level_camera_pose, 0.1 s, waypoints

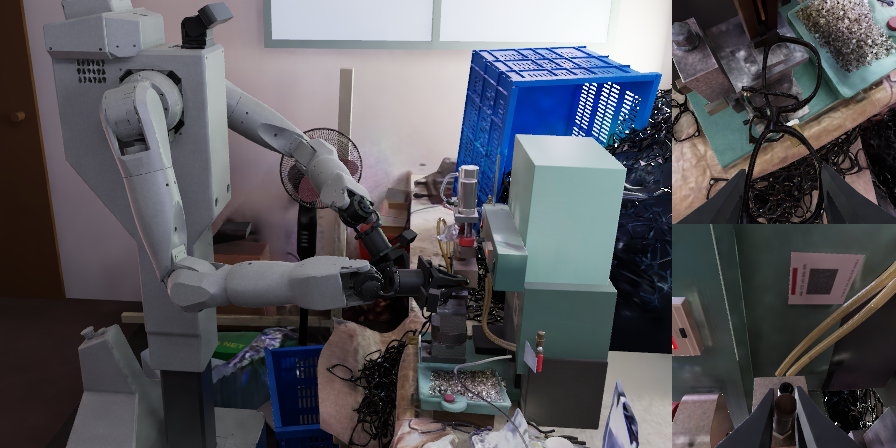R 268 648 1401, 98 9 17, -9 100 0, 13. L 157 717 1541, 52 77 -37, -58 0 -81, 47. Camera 927, 0 34 94, 100 0 0
R567662600598509517491600500013 L539679635552577463442500419047

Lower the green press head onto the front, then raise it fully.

R567652600598503518497600501000 L539679635552577463442500419030
